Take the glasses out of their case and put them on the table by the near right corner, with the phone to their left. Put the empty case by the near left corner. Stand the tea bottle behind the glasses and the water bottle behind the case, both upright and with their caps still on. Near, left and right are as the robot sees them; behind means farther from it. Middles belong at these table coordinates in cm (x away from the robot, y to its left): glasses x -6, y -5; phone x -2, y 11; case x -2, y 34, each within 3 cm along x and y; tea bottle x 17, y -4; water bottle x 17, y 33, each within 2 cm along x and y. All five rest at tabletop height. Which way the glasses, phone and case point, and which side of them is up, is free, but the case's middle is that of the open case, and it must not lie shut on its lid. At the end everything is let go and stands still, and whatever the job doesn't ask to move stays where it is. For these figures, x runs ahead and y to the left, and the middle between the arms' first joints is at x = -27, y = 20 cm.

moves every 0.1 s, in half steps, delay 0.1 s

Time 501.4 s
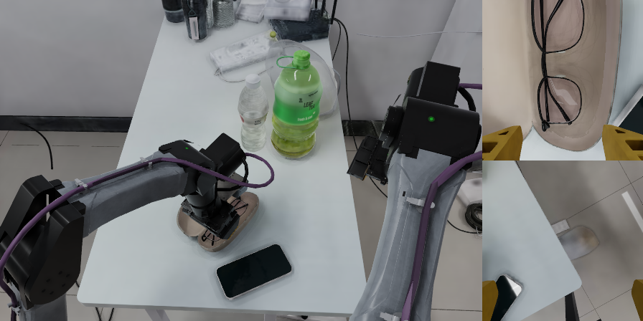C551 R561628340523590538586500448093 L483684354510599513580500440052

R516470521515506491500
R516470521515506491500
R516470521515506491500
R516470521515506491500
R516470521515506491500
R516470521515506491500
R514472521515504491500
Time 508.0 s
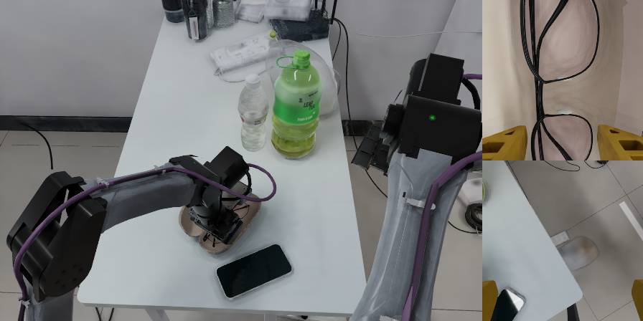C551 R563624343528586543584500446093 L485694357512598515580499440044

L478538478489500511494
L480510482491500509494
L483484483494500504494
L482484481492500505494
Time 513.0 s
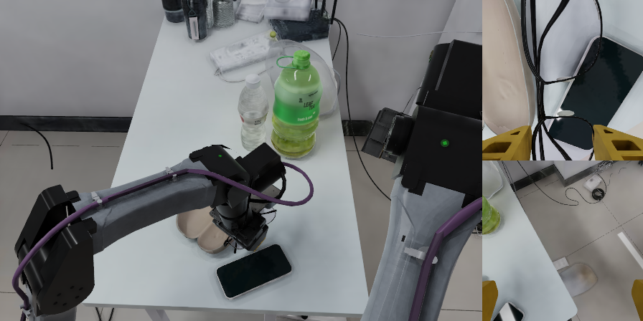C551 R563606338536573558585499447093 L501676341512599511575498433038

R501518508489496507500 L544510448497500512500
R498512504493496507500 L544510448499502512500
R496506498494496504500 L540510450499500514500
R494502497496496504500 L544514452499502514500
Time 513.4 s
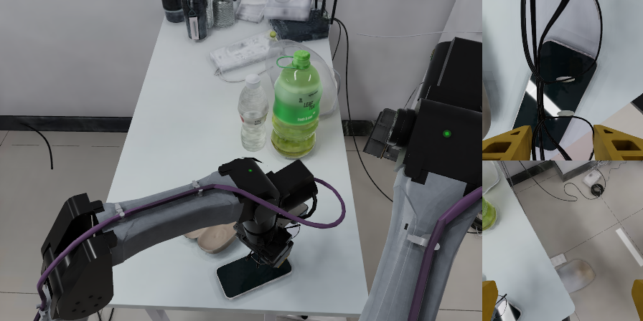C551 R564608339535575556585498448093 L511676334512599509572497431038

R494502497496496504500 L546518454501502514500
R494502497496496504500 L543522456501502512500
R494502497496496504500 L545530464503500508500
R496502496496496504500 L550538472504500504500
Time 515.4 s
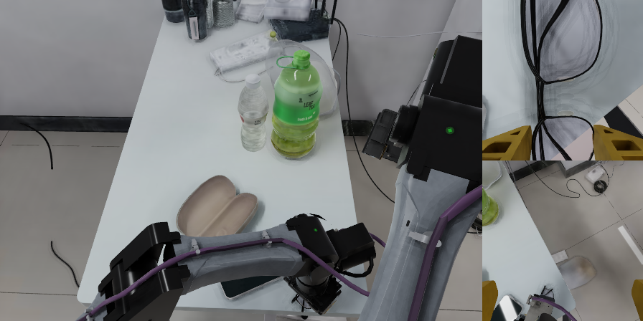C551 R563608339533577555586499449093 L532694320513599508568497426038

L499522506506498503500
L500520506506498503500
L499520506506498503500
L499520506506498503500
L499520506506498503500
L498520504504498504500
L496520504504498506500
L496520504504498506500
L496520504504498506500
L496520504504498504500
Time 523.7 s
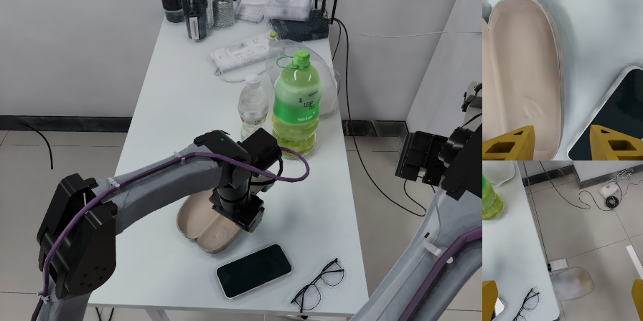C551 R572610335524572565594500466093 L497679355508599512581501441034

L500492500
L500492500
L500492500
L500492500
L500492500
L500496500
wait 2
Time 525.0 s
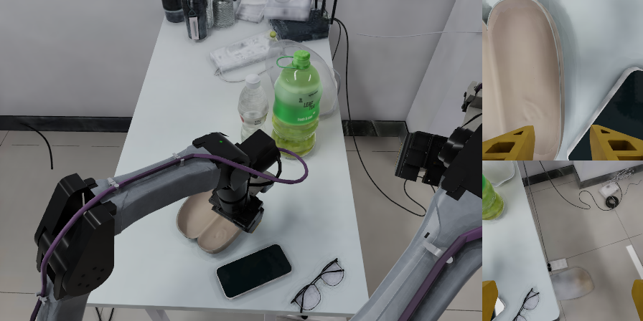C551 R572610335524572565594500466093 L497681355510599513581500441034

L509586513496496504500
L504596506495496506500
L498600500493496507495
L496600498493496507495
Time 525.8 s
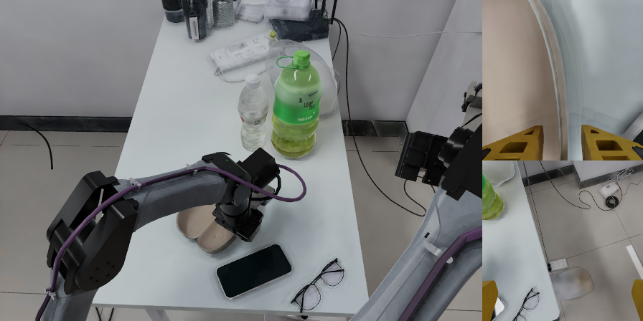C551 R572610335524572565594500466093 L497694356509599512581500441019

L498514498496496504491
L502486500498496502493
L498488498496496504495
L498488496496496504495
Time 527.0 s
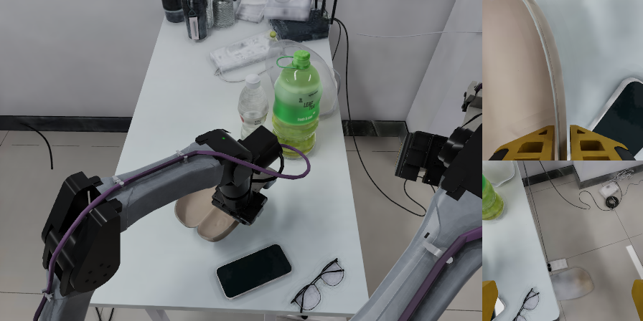C551 R572609335524572565594500466093 L499679357511598514581499441006

L489498491497498506500
L493508493496496504500
L494508495498496504500
L494508495498498504500
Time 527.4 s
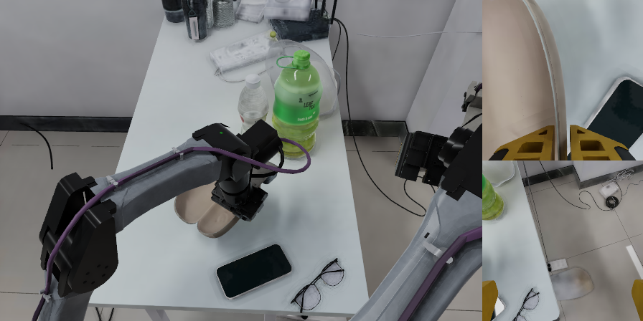C551 R572609335524572565594500466093 L499677357511598514581499441006

L494506495498498504500
L496502496
L498500496
L498502496
L498502496
L496500498
L498500496
L498500496
L498500498
L498500498
L498500498
L479500488500494502500
L460498479502492500500
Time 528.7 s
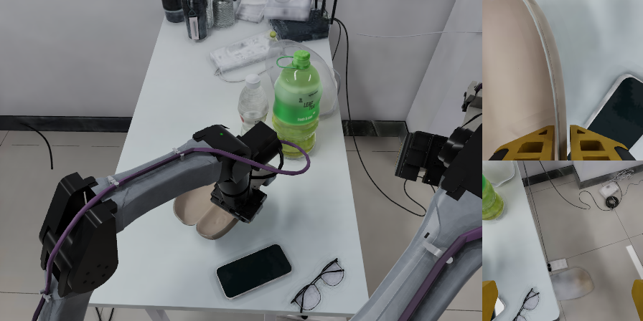C551 R572609335524572565594500466093 L498678356510599513581499442006

L439494467502488500500
L433484469506486496500
L444482479507488493500
L444490479507488493500
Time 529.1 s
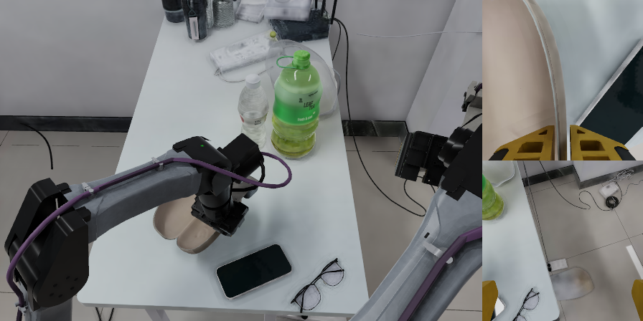C551 R572609335524572565594500466093 L487678349507599511583500445006

L442498477508488495500
L442502475506488498500
L440502475506488496500
L440504477508486495500
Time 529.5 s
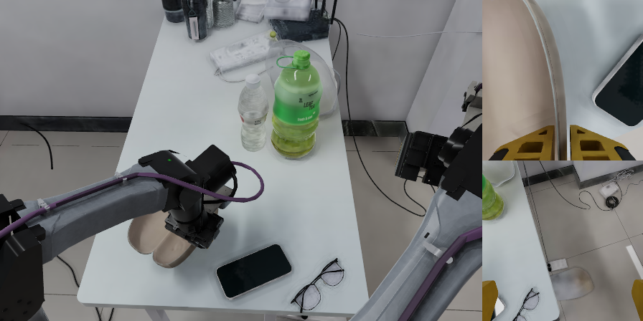C551 R572609335524572565594500466093 L475678342508599512586499449006

L446508480506488496500
L446516480506488498500
L446526482508488497500
L452530482506490498500
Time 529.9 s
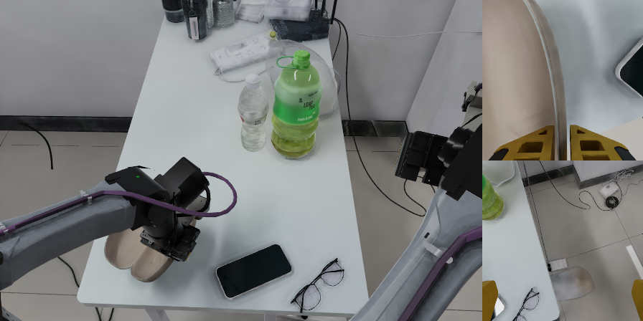C551 R572609335524572565594500466093 L465680337508599513588499453006

L467544491504492500500
L486554503502494500500
L495560508500496502500
L499546512
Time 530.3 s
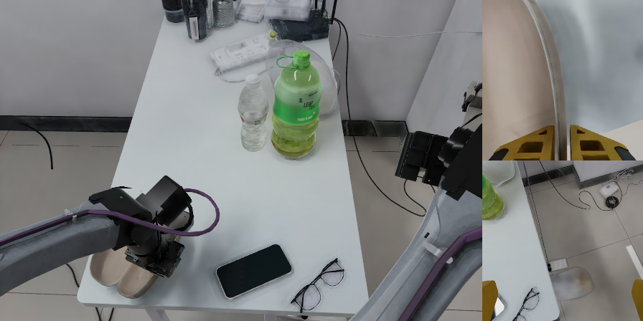C551 R572609335524572565594500466093 L458687332507599512590499457006

L503544512
L503544510500498502500
L500542506
L496540502497498506500
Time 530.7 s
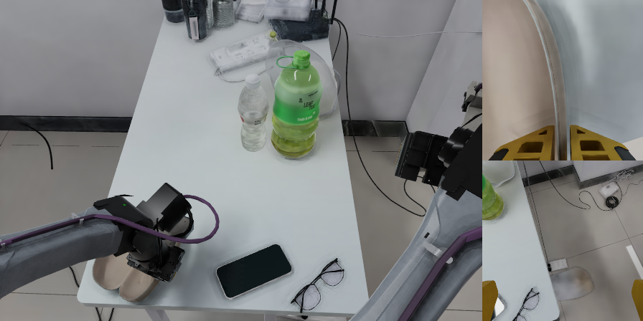C551 R572609335524572565594500466093 L458692333507599513590499457006

L496534500497498506500
L494534500497498506500
L496522502498498504500
L498510504502498500500
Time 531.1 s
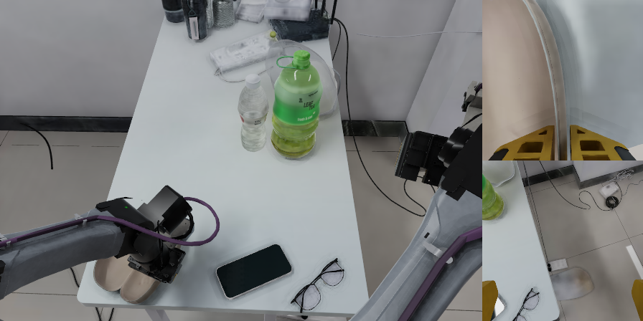C551 R572609335524572565594500466093 L458693333507599513590499457006

L498510504
L498510504
L498510504
L498510504
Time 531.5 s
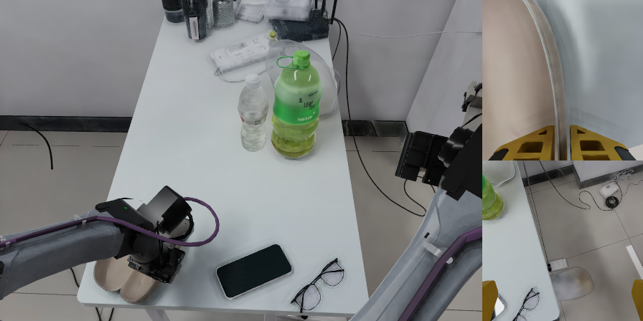C551 R572609335524572565594500466093 L458693333508599513590499457006

L498510504
L498510504
L498510504
L498508502
L498508502
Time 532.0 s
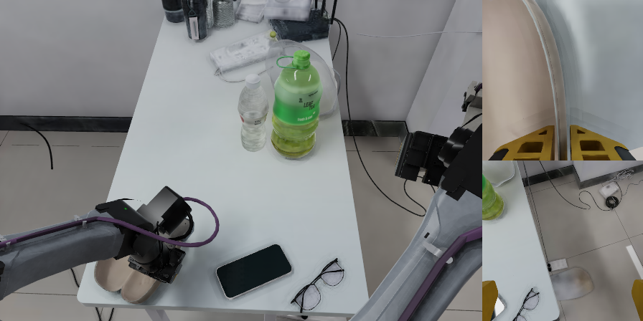C551 R572609335524572565594500466093 L458693333508599514590498457006

L498508502
L498506502
L498508502
L498508502
L498508502
L498508502
L498508502
L498508502
L498500502498500504523
L498492502498500504523
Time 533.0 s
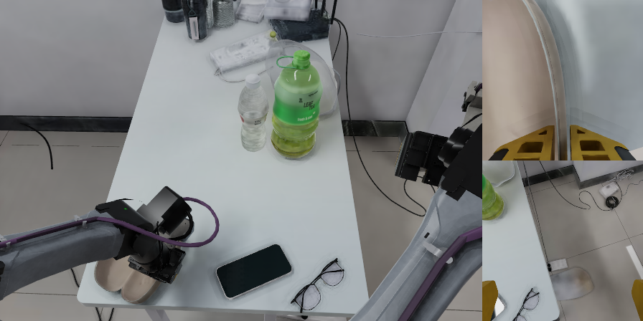C551 R572609335524572565594500466093 L458693333508599514591499458010

L494488497495500506514
L491482491495502506500
L491454489495502506500
L493426491495502506500
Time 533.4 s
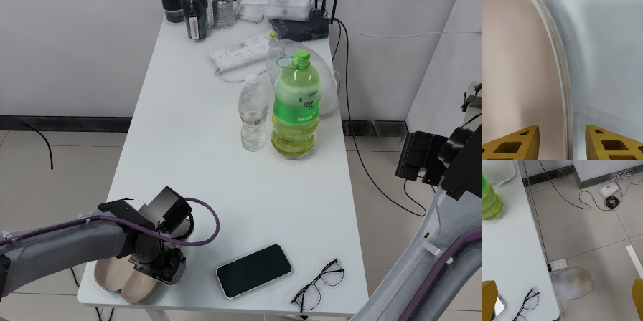C551 R572609335524572565594500466093 L458694333507599513591499458028

L498390500500502502500
L503364510508504497500
L508380527517508491500
L511406541525512488500
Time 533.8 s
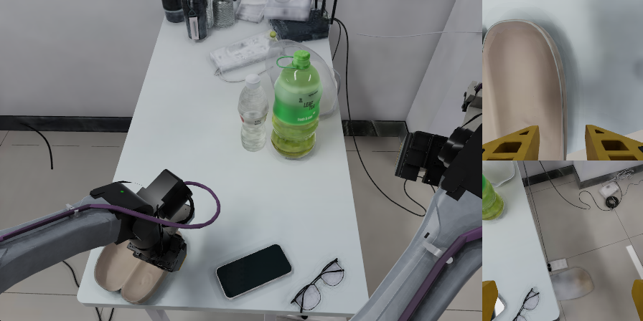C551 R572609335524572565594500466093 L460682337509598517591498458028

L507440534519512492500
L514462549523518490513
L526468572531524485513
L527470564529520486506
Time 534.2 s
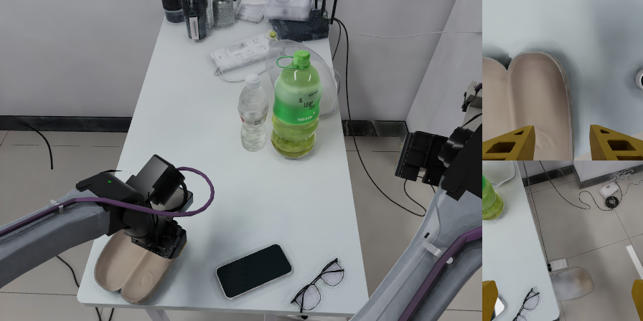C551 R572609335524572565594500466093 L460677344515595526589499454040

L530480566529524484510
L532488568529528482510
L535488579532530477513
L542480589536532473508
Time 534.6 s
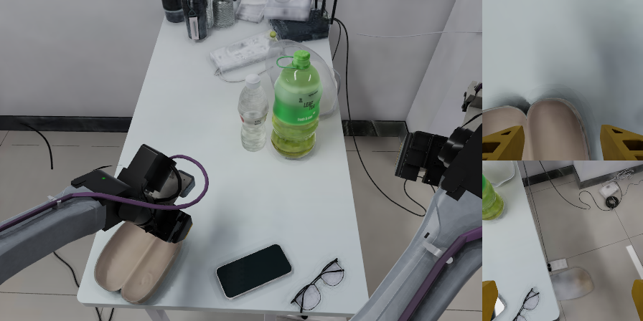C551 R572609335524572565594500466093 L461677355523590537585500447053

L544472565528528476505
L548466566532530473508
L550464572534532469508
L551460584537532467510
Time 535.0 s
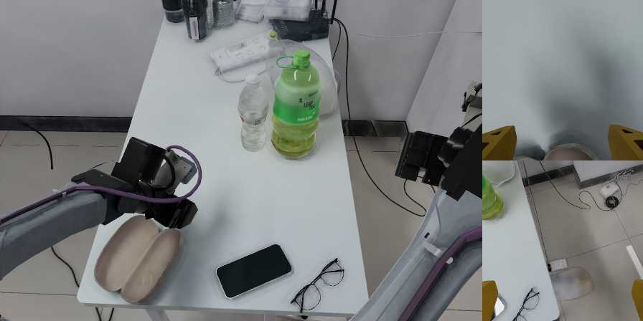C551 R572609335524572565594500466093 L464676366536581546580499440064

L552450588539532465506
L552444572536530469500
L556436574539532467508
L557430582541532464508
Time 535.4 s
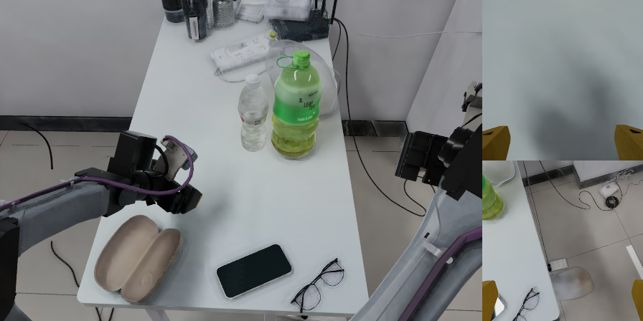C551 R572609335524572565594500466093 L467677377549571551574497433073

L554430576538528469500
L555424584541530464508
L560420589545532460508
L552426572539528467500
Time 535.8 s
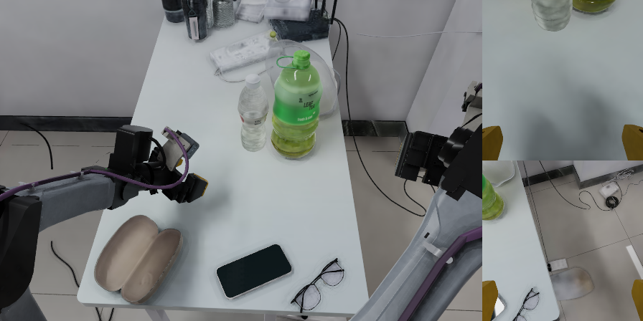C551 R572609335524572565594500466093 L470676388562557554568496427084

L552432572537530467508
L558430575539532463508
L552430566536528469500
L551440564531528467500
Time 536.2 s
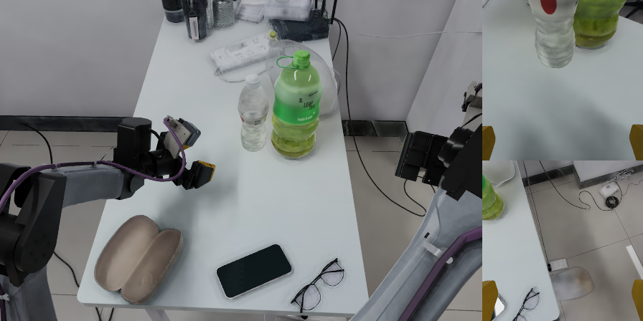C551 R572609335524572565594500466093 L474677399573542554561496421091

L558440565531530463500
L555440560527526466500
L557452553521524468500
L558454545518522470500
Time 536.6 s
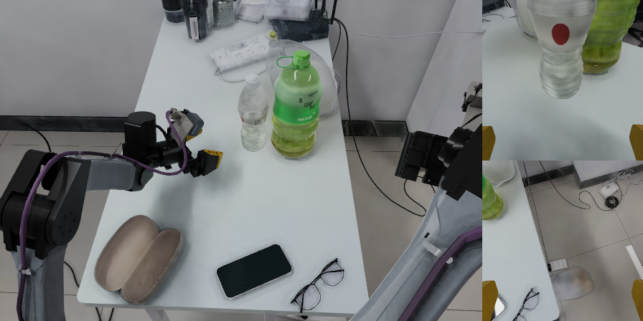C551 R572609335524572565594500466093 L479677408581529551554495416091

L560452547518522472500
L555462534514520479500
L554466524511518483500
L547462510509516487500
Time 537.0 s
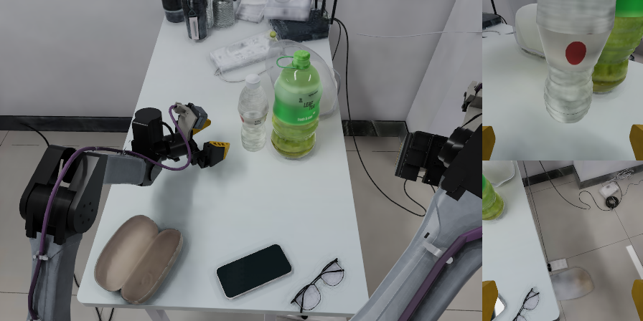C551 R572609335524572565594500466093 L483678416585519548550494414091

L538460503509514489500
L534460495507512491500
L532438495513512493500
L532416495517512493500
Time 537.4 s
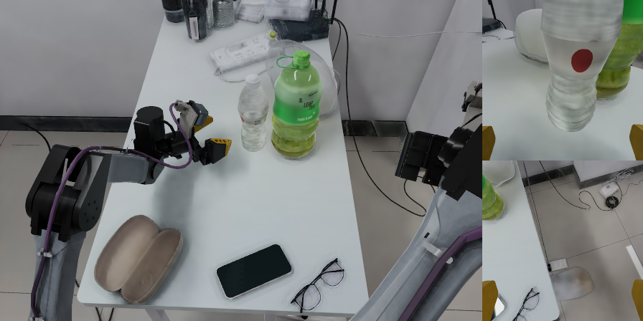C551 R572609335524572565594500466093 L484677417586517548550493414091

L532418495517512493500
L532418495517512493500
L532418495517512493500
L532418495517512493500
L532418495517512493500
L528428494515510493500
L519446490510508495500
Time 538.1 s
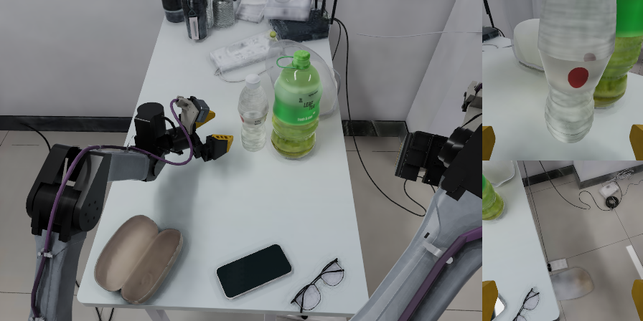C551 R572609335524572565594500466093 L487671417588513546547496412091

L509464493506504498500
L502480498
L500486500
L500486500
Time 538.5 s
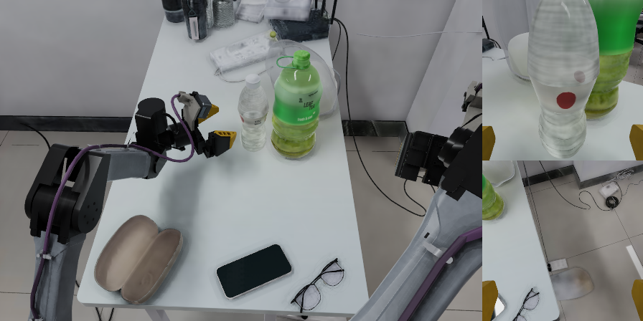C551 R572609335524572565594500466093 L488668416589511544545497411091

L500486500
L500486500
L500486500
L500488500
L500490502
L500496502
hold
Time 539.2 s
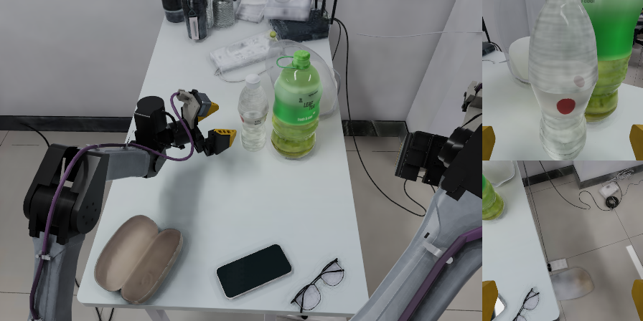C551 R572609335524572565594500466093 L488667416589510544545498411091

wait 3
L500504500
L500504500
L500504500
L500504500
L500504500
L514530505490500503500
L529556512482500505500
L541582515477500508500
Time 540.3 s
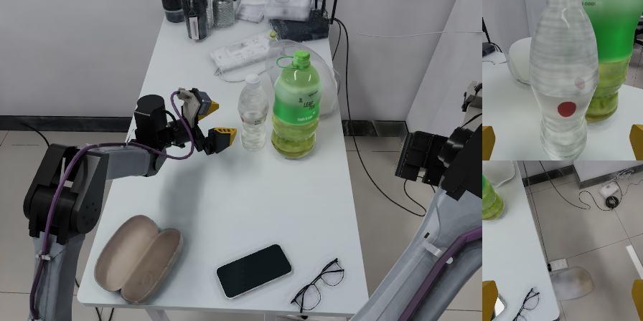C551 R572609335524572565594500466093 L489664417589510544544498410091

L535598513475498508500
L544618522473496510500
L553614534475494510500
L545594534481492510500
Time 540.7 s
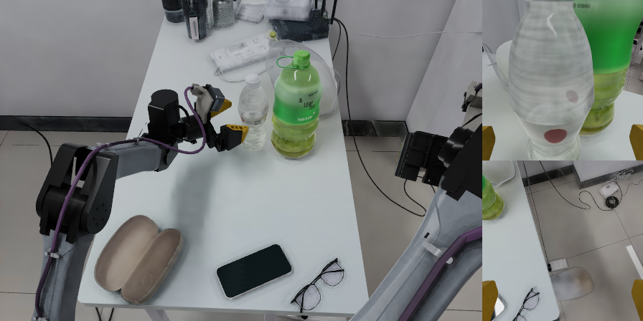C551 R572609335524572565594500466093 L496667419590512541542495409091

L551580532485492507500
L547578532487492507500
L535580531487492507500
L518588519485492507491
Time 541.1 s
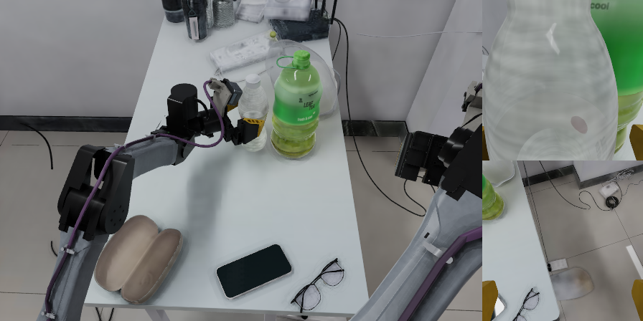C551 R572609335524572565594500466093 L506666424590512541542496409091

L503588512485492507491
L495584510488494505482
L497582508490496505482
L499578508490496505482
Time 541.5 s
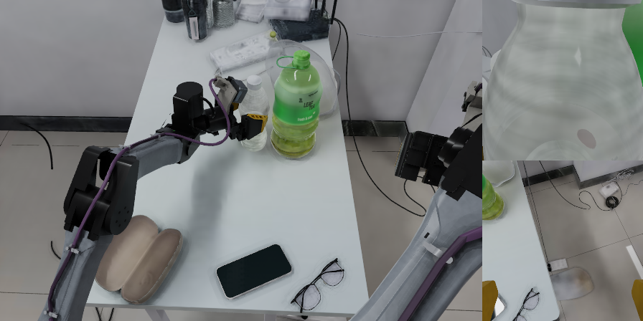C551 R572609335524572565594500466093 L507666425589512543544496410075

L499572508492496503482
L499570508494496502491
L499566508496498502491
L499538508502498500491
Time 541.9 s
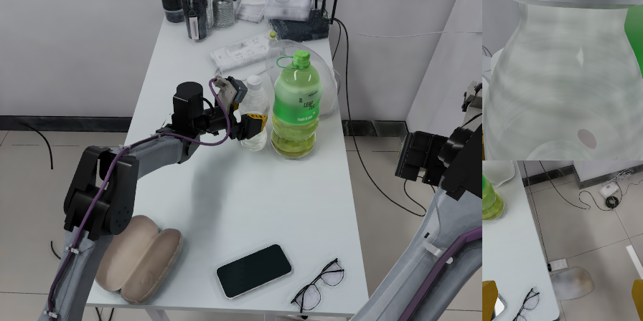C551 R572609335524572565594500466093 L507666425589512543544496410075

L499510508506498498490
L499512508506498500490
L499512508506498500490
L499512508506498500490
L499512508506498500490
L499512508506498500490
L499512508506498500490
L499512508506498498490
L499512506
L499512506
L499512506
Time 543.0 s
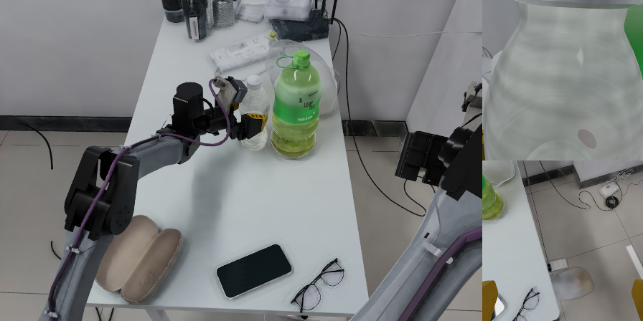C551 R572609335524572565594500466093 L508666425589511543544496410074

L499512506
L498512504
L498512504
L474500520502490502490
L451488536500482502490
L451486536500482502490
L430470550500474502490
L409452564502468502490
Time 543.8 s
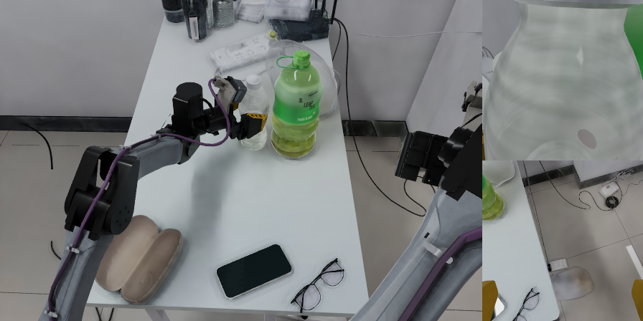C551 R572609335524572565594500466093 L506666426589511545546496411074

L398472573500462502490
L394490575500462504490
L401508568498462504490
L403506568500462504490
